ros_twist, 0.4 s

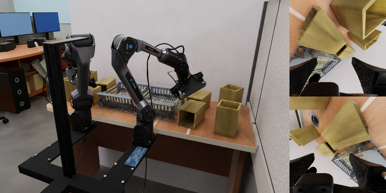R 248 -286 148, 61 -9 -78, -50 73 -47, 100. L 243 271 148, 68 -3 -74, 54 69 47, 100. Camera -770 -462 515, 87 35 -36, 37 -93 0

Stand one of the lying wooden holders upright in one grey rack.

right_twist: {linear: {x: -0.058, y: -0.029, z: -0.012}, angular: {x: 0.46, y: -0.08, z: -0.51}}
right_gripper: {position: 0.100}
left_twist: {linear: {x: -0.060, y: 0.029, z: -0.019}, angular: {x: -0.50, y: -0.07, z: 0.51}}
left_gripper: {position: 0.100}
